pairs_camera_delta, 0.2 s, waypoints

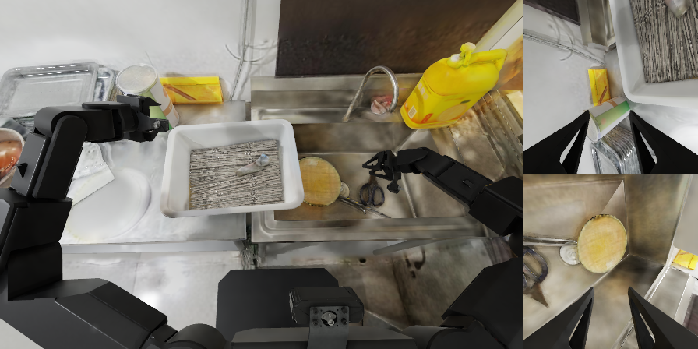R 396 -20 832, -64 15 75, -71 -49 -51, 49. L -284 -157 610, 30 -31 90, -12 93 35, 60. Camera 750, 1 -43 -90

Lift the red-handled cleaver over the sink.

R: position x=+0 y=+0 z=+0 rotation rx=-0.1 ry=+0.0 rz=+0.0 grip=+1 | L: position x=-146 y=+53 z=+35 rotation rx=-9.6 ry=-11.2 rz=-19.0 grip=+1
